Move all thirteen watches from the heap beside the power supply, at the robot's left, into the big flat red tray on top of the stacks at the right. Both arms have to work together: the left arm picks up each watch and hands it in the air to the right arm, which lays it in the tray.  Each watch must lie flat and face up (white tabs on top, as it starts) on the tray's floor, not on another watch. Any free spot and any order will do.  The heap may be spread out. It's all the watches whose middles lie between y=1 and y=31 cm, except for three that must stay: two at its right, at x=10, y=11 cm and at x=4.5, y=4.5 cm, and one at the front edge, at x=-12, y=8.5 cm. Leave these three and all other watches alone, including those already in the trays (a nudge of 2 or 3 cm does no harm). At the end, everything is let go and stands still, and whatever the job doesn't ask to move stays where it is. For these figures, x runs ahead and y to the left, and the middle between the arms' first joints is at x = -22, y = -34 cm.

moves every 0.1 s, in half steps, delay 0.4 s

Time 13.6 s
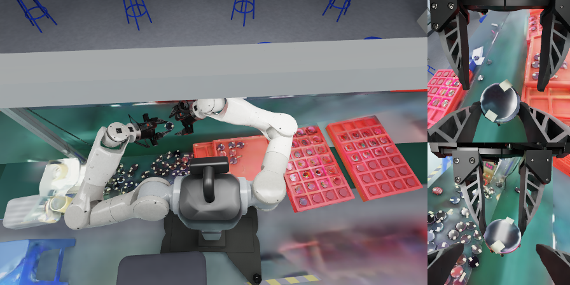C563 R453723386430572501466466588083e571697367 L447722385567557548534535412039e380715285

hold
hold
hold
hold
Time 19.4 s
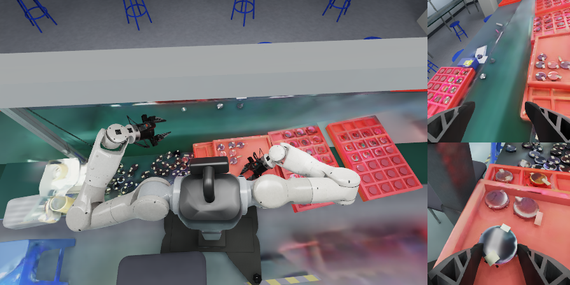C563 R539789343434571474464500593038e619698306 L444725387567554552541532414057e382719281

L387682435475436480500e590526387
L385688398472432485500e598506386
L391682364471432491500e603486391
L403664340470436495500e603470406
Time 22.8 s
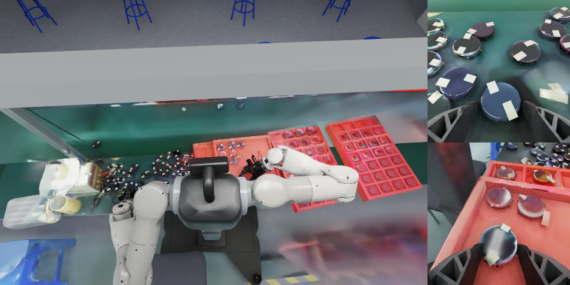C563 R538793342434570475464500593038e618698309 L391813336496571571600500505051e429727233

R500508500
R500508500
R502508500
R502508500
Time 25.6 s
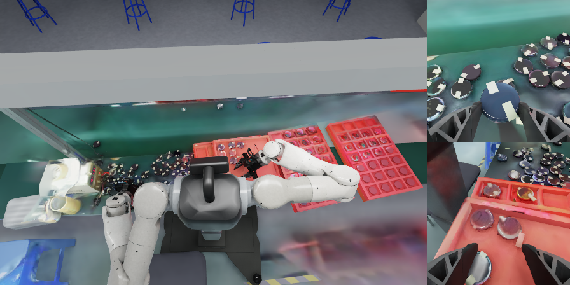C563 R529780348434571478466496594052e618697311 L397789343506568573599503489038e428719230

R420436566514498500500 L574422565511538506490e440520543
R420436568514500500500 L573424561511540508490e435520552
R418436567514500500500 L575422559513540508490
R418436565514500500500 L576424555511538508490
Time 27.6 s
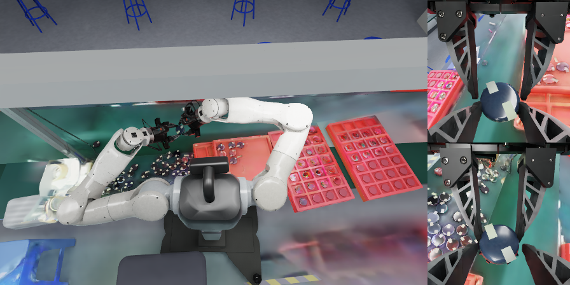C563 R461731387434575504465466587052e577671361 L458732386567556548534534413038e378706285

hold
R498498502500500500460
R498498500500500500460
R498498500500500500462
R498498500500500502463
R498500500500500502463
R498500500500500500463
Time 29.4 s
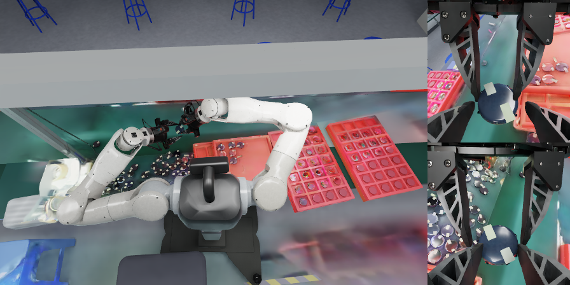C563 R460731387434575504466465587038e576671361 L458731386567556548534534412057e378706285

R601574541494506497490e559524475
R650614539489508494490e581534463
R682640516483506493490e594542447
R703658477477506492490e597550431
R702662428470502495490e595554418
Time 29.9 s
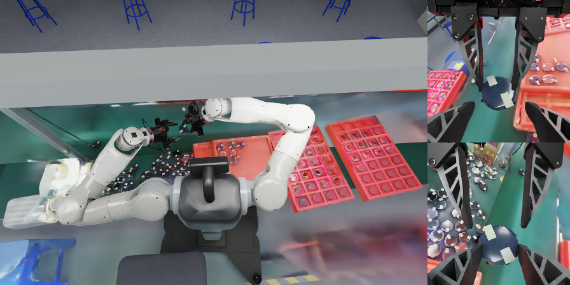C563 R467735391434575504466465588038e581672358 L458731386567556548534534412057e378706285

R686654381465500500490e584554410
R654634353465498504490e570550408
R615604347468496507490e553544415
R575570368474498508490e536532431
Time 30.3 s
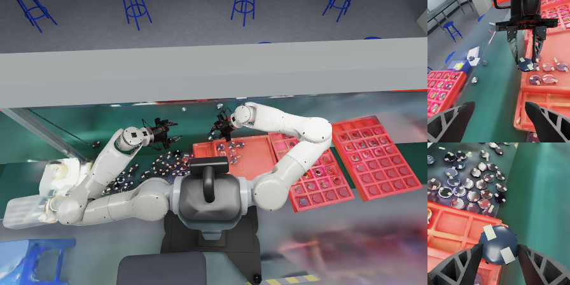C563 R504763391437578497467477592038e599681347 L458731386567556548534534412057e378706285

R539538413483500505490e521518457
R514516462493500503490e507508481
R502504488
hold
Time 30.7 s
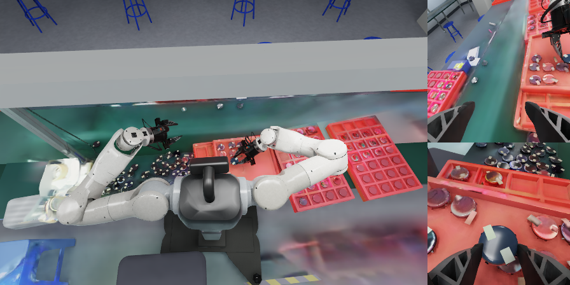C563 R533787364435573479465496594038e612690331 L458731386567556548534534412057e378706285

hold
hold
L491502505498498498500e501504496
L469512515497488491500e505518481
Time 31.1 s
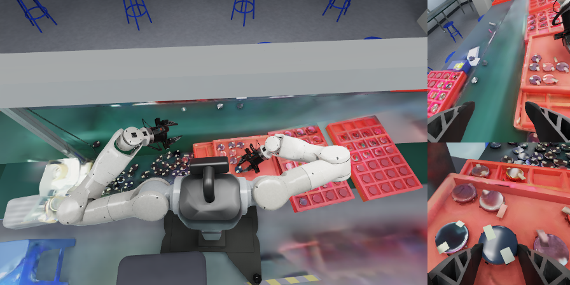C563 R536791357434571475465500594038e614692326 L458731386567556548534534412057e378707285

L435530526496474485500e513538460
L398554530493462479500e524550439
L367578522492452476500e535556421
L337610503487442478500e550556407
L320638470483436479500e564548397
L311662428479432480500e577536393
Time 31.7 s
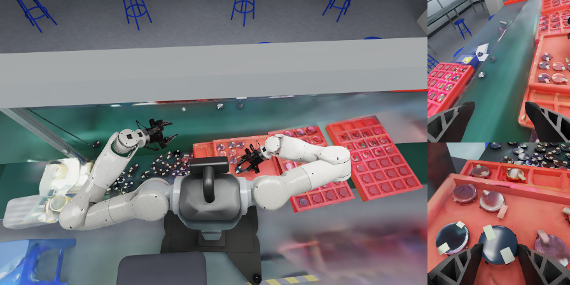C563 R536791357434571475465500594038e614692326 L446737390564551558551528419057e381713277

L316676384474430484500e587522393
L333676345471432489500e594508400
L360664317471438493500e594496410
L392642308472446495500e589488426
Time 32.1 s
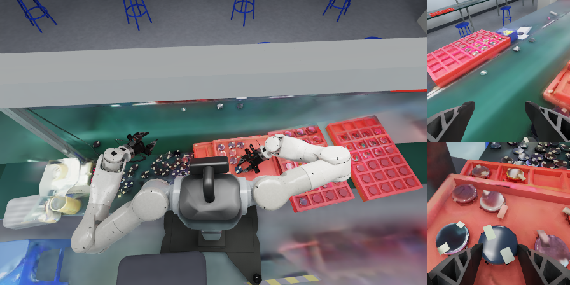C563 R536791357433571475465500594038e614692326 L409763386540550577585512448057e393722258

L422612321476456498500e576484444
L451578354480466499500e559484459
L475544409488480500500e536488478
L492516464496492499500e513496492
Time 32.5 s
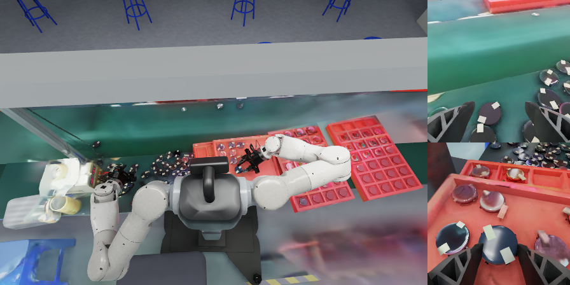C563 R536791357433571475465500594038e614692326 L382793356511562578599501485057e409723241

L501504492
L502502498
hold
hold
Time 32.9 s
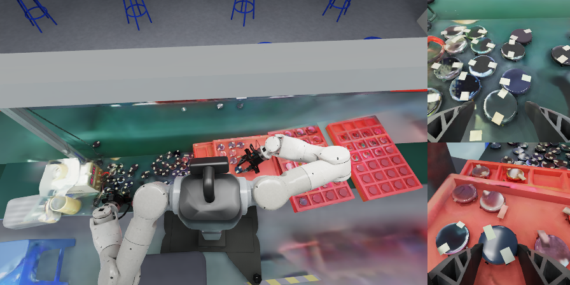C563 R536791357433571475465500594038e614692326 L372807331496570571600500505057e420721233

hold
R500504500 L502506500500500500494
R500506500 L502510502500500500494
R500508502 L499510504
R502510502 L499508506
R502508502 L499508506
R502508502 L499508506e505516505
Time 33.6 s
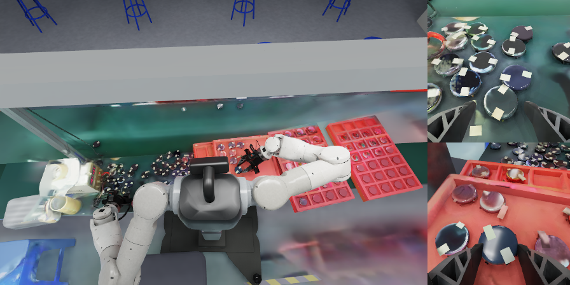C563 R536791356433570475465500594038e614692326 L373808330496571571600500506052e420721233

R502508502 L499508506e505516505
R502508502 L499506504
R502508502 L499508504
R500508502 L499508504
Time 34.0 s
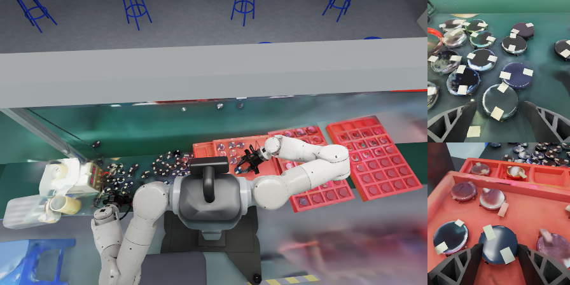C563 R536793356433570475465500594038e614692327 L372810331496571571600500506052e420722234

R500508502 L499506506
R502508502 L499506506
R501506504 L499506506
R501504504 L499502504
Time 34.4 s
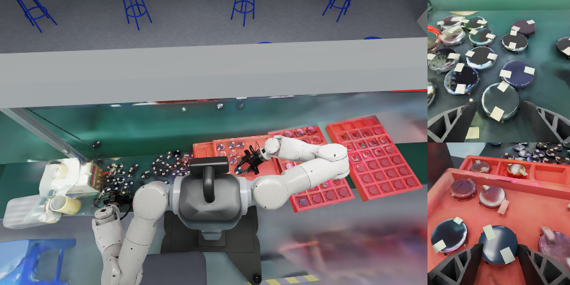C563 R536794356433570475465500594038e613692329 L372812331496571571600500506052e420725235

hold
hold
hold
hold
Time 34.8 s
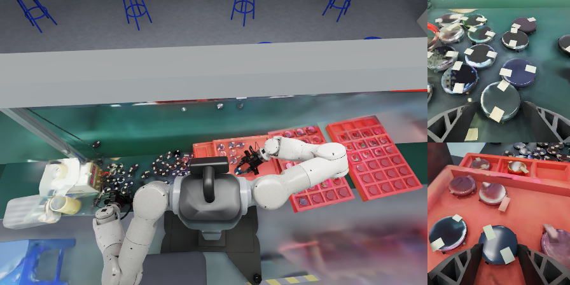C563 R536795356433570475465500594038e613692330 L372813332496571571600500506052e420725235

hold
hold
hold
R500500500500500500515 L500500502500500500460
R500500500500500500515 L500500502500500500460
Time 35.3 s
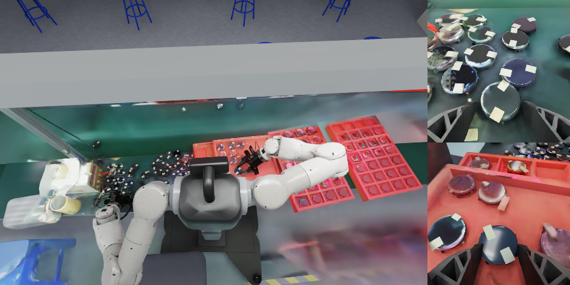C563 R536796356433570475465500594038e613692330 L372813332496571571600500506052e420725235

R500500500500500500513 L500500500500500500462
L500500500500500500463
R500492500 L500488498500500500462
R500484500 L500478498
R500470500 L501454492
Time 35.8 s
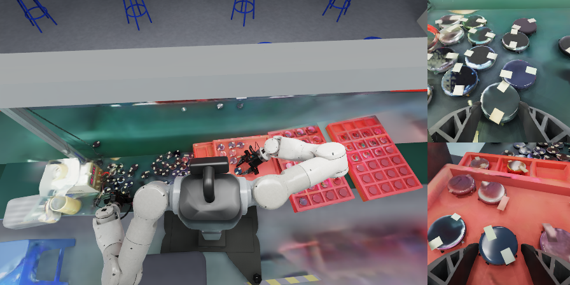C563 R536796357434571475465500594051e613692330 L372813332496571571600500506038e420725235

R502460500 L502436488
R482452509502500500500 L517422505502510500490
R461448516506500499500 L535416522504518503490
R435440526510498500500 L556418542507528505490e515494492
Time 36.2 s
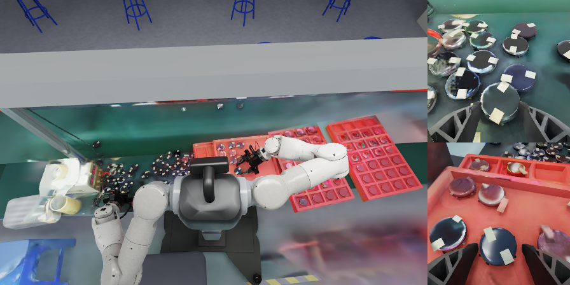C563 R536793357434571475465500594051e613692328 L372809332496571571600500506038e420723234

R418436531510498502500 L570426554509534506490e512508498
R413436536512498502500 L571428562511534506490
R415438537512498500500 L571428562509534508490
R415438539512498500500 L571428558509536508490
